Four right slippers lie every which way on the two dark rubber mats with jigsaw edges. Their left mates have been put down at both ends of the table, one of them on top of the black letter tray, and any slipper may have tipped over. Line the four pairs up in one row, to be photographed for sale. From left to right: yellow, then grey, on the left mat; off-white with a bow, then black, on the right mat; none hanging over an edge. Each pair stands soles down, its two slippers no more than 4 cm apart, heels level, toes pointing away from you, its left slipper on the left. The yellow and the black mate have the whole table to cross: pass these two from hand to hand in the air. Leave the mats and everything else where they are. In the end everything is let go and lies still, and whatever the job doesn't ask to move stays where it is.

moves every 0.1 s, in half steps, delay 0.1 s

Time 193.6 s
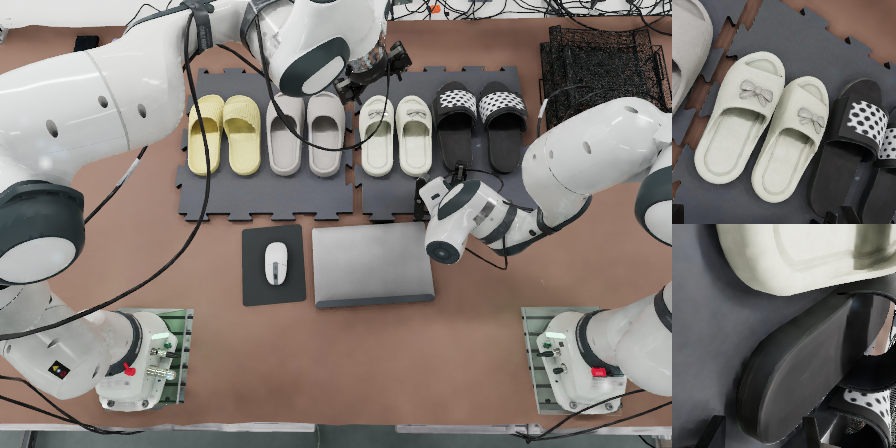C571 R583750371533554578499418557049e610606300 L523678382527593525587466535088e410602293

R524368476504504496539
R530354485502502496539
R532388481500502496537
R532428477498502496523
R533464475496502496510
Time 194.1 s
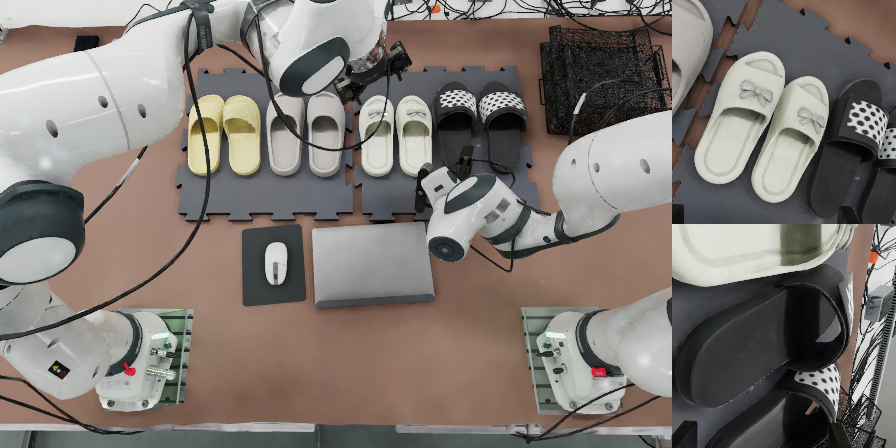C571 R581732371533552579500416554083e616597289 L523678382527593525587466535088e410602293

R531488475494504496500
R526496477494504496500
R524494480494504496500
R518490484496502496500
R512488490
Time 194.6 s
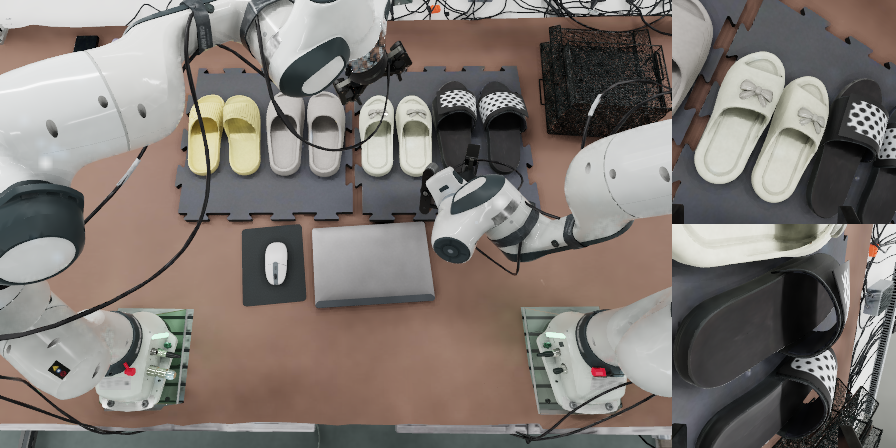C571 R584730368534552578499417556087e619595285 L523678382527593525587466535088e410602293

R508488494
R504492498
hold
hold
R498504500
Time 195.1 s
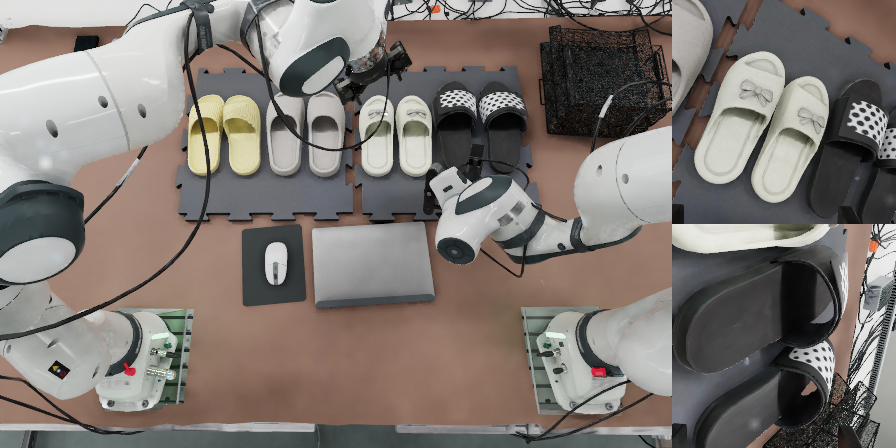C571 R586728367535552578499417556087e620594283 L523678382527593525587466535088e410602293

R498504500
R498504500
R498504500
R498504502
R498504502
R498504502
R498504502
R498504502
R498504502
R498504502
R498504502
R498504502
R498504502
R498504502
R498504502
R498502502
hold
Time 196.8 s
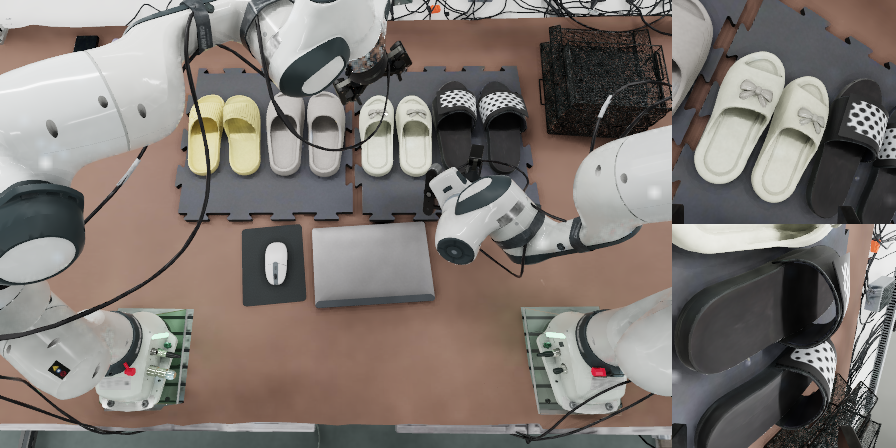C571 R586728367535553578499417556087e620594283 L523678382527593525587466535088e410602293

done
